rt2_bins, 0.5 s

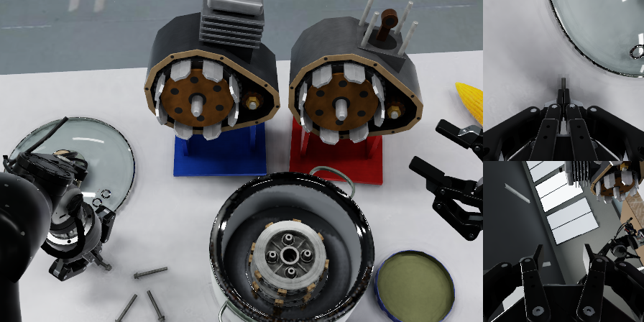R 391 -129 378, 53 84 8, -35 31 -88, 52. L 372 315 20, 0 0 -100, 85 -52 0, 5. Camera 96 67 902, 46 1 -89, 3 -100 0

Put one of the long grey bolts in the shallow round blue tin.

0 95 168 127 129 157 157 130 125 114 159 104 129 140 255
